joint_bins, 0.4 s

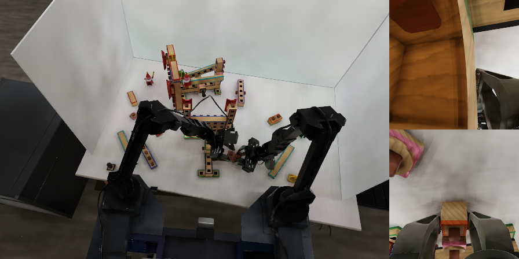R joints 10 19 61 99 28 18, 227 -138 16, 11 49 -86, -97 25 2, 31. L joints -43 33 26 -82 39 130, 235 -109 43, -18 -67 -72, 97 -23 -3, 54. Camera -197 31 996, 50 3 -87, 7 -100 1

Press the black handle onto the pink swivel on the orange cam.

128 128 128 127 128 129 0 143 94 142 156 143 116 232
